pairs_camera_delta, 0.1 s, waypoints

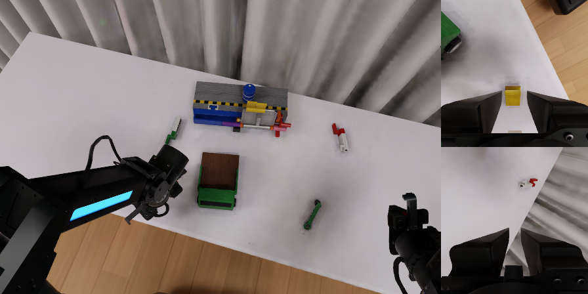R 331 126 560, 16 -36 92, -23 -92 -32, 14. L -153 132 740, -11 28 95, -73 63 -27, 32. Camera 763, 0 -39 -92

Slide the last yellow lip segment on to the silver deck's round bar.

R: position x=+0 y=-1 z=+0 rotation rx=+0.2 ry=+0.0 rz=+0.0 grip=+1 | L: position x=+0 y=+0 z=+6 rotation rx=+0.4 ry=+0.4 rz=+0.1 grip=+1
